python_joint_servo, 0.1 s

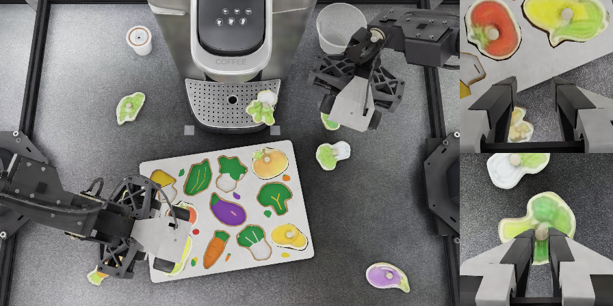R joints -35 -1 35 14 60 -112, 130 -192 71, -21 7 -98, 35 94 -1, 10. L joints -17 -4 40 2 41 -3, -88 144 66, -3 -22 -98, -97 26 -3, 28. Camera -138 -1 792, 25 1 -97, 0 -100 -1
right.servo_j([-0.610, -0.020, 0.615, 0.244, 1.041, -1.960])
right.gripper.move(0.010)
left.servo_j([-0.294, -0.072, 0.706, 0.030, 0.719, -0.052])
left.gripper.move(0.028)

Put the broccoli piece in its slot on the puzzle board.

right.servo_j([-0.379, -0.058, 0.654, 0.236, 0.908, -1.419])
right.gripper.move(0.000)
left.servo_j([-0.218, -0.178, 0.836, 0.006, 0.676, -0.065])
